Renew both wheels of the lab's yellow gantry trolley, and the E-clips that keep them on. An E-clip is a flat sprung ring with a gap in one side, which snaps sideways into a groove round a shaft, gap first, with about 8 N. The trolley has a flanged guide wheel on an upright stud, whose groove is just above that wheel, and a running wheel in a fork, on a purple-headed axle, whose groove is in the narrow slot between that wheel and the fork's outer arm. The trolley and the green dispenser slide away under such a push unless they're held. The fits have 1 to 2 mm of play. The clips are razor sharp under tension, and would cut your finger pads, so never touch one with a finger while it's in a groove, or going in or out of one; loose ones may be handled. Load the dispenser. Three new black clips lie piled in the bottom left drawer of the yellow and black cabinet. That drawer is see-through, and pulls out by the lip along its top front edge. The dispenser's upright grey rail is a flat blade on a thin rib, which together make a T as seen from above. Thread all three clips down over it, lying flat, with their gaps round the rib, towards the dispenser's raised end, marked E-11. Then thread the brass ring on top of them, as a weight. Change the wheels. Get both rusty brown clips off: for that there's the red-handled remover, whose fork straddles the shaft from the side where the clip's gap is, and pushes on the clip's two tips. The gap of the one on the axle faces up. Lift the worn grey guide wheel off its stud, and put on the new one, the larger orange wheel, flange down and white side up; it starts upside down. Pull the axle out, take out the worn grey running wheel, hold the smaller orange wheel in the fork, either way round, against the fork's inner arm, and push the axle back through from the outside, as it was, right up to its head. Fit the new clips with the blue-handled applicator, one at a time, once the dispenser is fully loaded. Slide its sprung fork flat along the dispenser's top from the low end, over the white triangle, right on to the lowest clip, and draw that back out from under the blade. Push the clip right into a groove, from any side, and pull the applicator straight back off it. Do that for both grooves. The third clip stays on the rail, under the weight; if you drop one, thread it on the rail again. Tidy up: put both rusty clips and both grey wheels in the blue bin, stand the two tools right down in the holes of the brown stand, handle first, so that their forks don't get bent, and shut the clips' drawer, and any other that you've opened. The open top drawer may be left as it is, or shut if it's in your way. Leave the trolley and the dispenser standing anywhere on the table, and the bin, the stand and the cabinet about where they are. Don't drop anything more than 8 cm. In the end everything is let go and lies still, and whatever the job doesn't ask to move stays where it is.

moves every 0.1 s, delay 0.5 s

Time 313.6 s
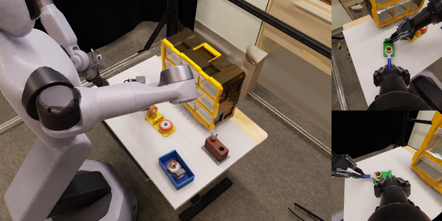C551 R465776498489571570599500516014e510656396 L432778492542590507517499401018e360641531

L485501498
L486500498
L488500498
L493500499
L492496499501500499490
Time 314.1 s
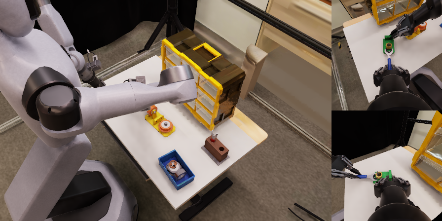C551 R465776498489571570599500516014e510656396 L427779491542591506516499401018e358640530

L490492499501500498490
L491495498
L497498499
hold
hold
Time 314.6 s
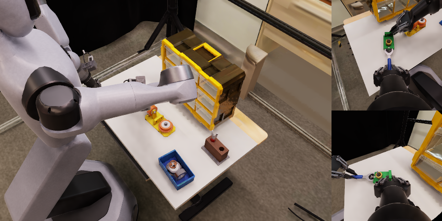C551 R465776498489571570599500516014e510656396 L422778491542590507516500401018e354640530

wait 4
R501500500500500500516 L501494500501502499490
R501500500500500500516 L501487500502503499490
R501493496500500500514 L501486500505506497490
R501486492 L503486500508509495490
R502480489 L503488499510510494490
R501479488 L506487498511512493490
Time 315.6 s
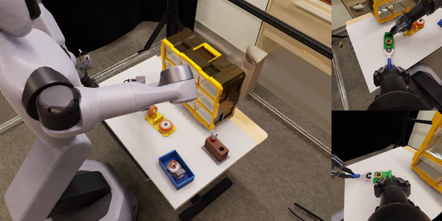C551 R465776498489571570599500516015e511655396 L420776491543590507515501401018e350639529

R500481488 L506488496511513494490
R501484489 L507488497512512495490
R501492493 L509487497512512494490
R500498497 L508489495511513494490e506503501
R499500498 L508491497512513495490
